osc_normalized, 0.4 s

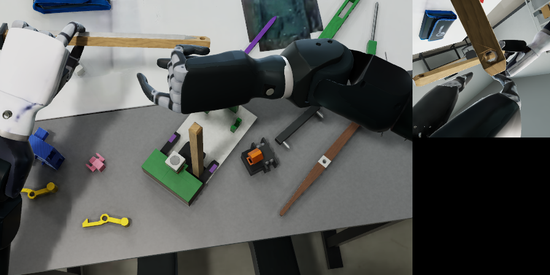R 483 64 313, 62 74 -28, -60 67 43, 32, tips 20 91 173, 21 142 190, 2 93 123, -16 98 125, -34 101 121. L 551 161 294, 66 -53 -53, 43 -32 85, 19, tips 11 94 168, 14 134 179, 20 94 118, 37 92 111, 53 94 119. Camera 182 26 1018, 27 -3 -96, -11 -99 0

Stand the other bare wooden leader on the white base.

[-0.042, 0.138, -0.054, -0.275, -0.327, 0.133, 0.17, 0.000, 0.000, 0.000, 0.000, 0.000, 0.000, 0.000, 0.000, 0.000, 0.000, 0.000, 0.000, 0.000, 0.000, 0.000, 0.000, -0.001, 0.004, -0.007, -0.001, 0.001, 1.00, 0.000, 0.000, 0.000, 0.000, 0.000, 0.000, 0.000, 0.000, 0.000, 0.000, 0.000, 0.000, 0.000, 0.000, 0.000]
